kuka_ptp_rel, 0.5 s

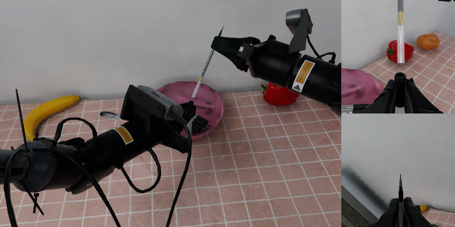R joints 14 104 -62 -49 -53 76, 454 -49 284, 63 77 3, 61 -48 -63, 4. L joints -23 106 -48 34 -49 -26, 401 15 180, 64 -75 -18, -75 -66 8, 8. Camera 22 23 557, 70 4 -71, -1 -100 -7

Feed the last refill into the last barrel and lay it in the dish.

R: PTP_REL {A1 1.08, A2 0.17, A3 1.55, A4 2.05, A5 -0.53, A6 -2.31}
R: GRIP(0.0)
L: PTP_REL {A1 -0.02, A2 0.03, A3 0.01, A4 -0.10, A5 -0.08, A6 0.17}
L: GRIP(0.0)
